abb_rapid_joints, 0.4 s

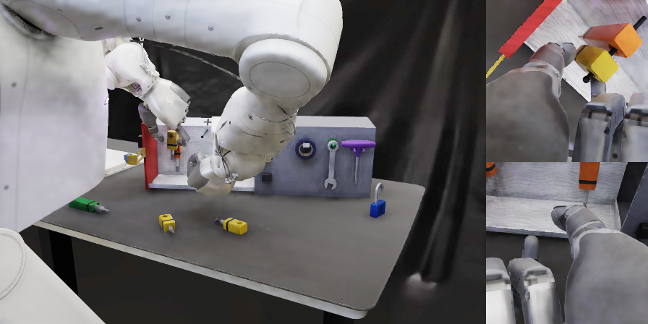R joints 67 -69 -12 104 75 -15 -15, 412 -160 84, 79 62 1, 43 -55 72, 28, tips -44 -81 196, -41 -116 195, -23 -77 97, -3 -80 91, 15 -86 82. L joints 104 -14 -35 100 -123 30 -13, 442 -17 124, 53 39 -76, 45 -88 -14, 31, tips -44 79 198, -42 117 197, -20 77 100, 0 78 93, 19 82 85. Camera -416 -695 397, 84 46 -29, 48 -87 0
T_ROB_R: MoveAbsJ [67.1,-68.8,-12.1,103.7,75.4,-14.7,-14.8], vmax, fine, tool0;
T_ROB_R: g_MoveTo 27.9;
T_ROB_R: Set_thumb [-43.6,-81.4,196.3];
T_ROB_R: Set_index [-40.7,-116.0,195.2];
T_ROB_R: Set_middle [-23.0,-77.4,97.4];
T_ROB_R: Set_ring [-2.8,-79.7,90.9];
T_ROB_R: Set_little [15.0,-86.4,81.6];
T_ROB_L: MoveAbsJ [104.3,-13.9,-35.0,99.9,-123.2,30.1,-13.1], vmax, fine, tool0;
T_ROB_L: g_MoveTo 31.3;
T_ROB_L: Set_thumb [-43.6,78.7,197.7];
T_ROB_L: Set_index [-41.6,116.7,197.2];
T_ROB_L: Set_middle [-20.3,76.6,99.8];
T_ROB_L: Set_ring [0.1,78.4,93.4];
T_ROB_L: Set_little [19.3,82.4,85.1];

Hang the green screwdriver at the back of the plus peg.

T_ROB_R: g_MoveTo 26.7;
T_ROB_R: Set_thumb [-43.6,-81.3,196.4];
T_ROB_R: Set_index [-40.8,-116.2,195.3];
T_ROB_R: Set_middle [-22.9,-77.3,97.5];
T_ROB_R: Set_little [14.9,-86.5,81.5];
T_ROB_L: MoveAbsJ [104.3,-13.7,-34.0,102.0,-122.0,32.0,-14.7], vmax, fine, tool0;
T_ROB_L: g_MoveTo 34.5;
T_ROB_L: Set_thumb [-43.2,79.6,197.4];
T_ROB_L: Set_index [-41.4,116.1,197.0];
